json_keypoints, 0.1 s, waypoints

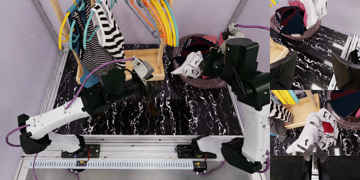R 233 -235 444, 87 13 -48, -3 -95 -30, 9. L 187 -69 388, 47 -87 -10, -88 -48 3, 70. Camera -178 5 950, 51 1 -86, 1 -100 -1
{"right": {"points": [129.2, -250.0, 502.2, 233.5, -220.7, 448.6, 232.7, -248.8, 439.9]}, "left": {"points": [130.0, 35.9, 400.4, 147.5, -90.5, 389.1, 226.3, -47.5, 386.6]}}

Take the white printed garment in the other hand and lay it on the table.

{"right": {"points": [134.1, -242.1, 493.4, 238.1, -223.5, 435.5, 236.3, -242.5, 429.7]}, "left": {"points": [132.1, 38.4, 406.1, 148.3, -88.5, 400.2, 227.6, -46.7, 399.9]}}
